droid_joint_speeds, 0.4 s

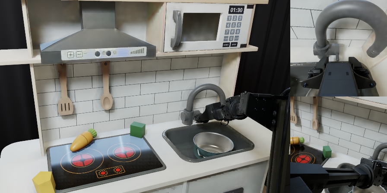R joints -29 16 13 72 15 -88, 420 -194 99, 83 -18 -52, -15 -98 10, 44. Camera -185 331 480, 83 -42 -38, -44 -90 4

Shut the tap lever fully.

[0.00, 0.00, -0.01, -0.02, 0.00, 0.02, 0.12]
